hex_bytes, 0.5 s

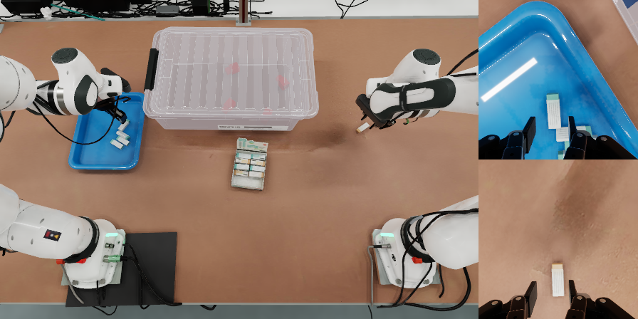R 478 965 504, -3 100 -2, -56 0 83, 42. L -474 974 530, 2 100 -1, 82 -2 -57, 42. Camera 1040, -1 94 35, 100 1 0

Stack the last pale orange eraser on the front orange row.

7B28048867F381C74288B80080080080080080088A
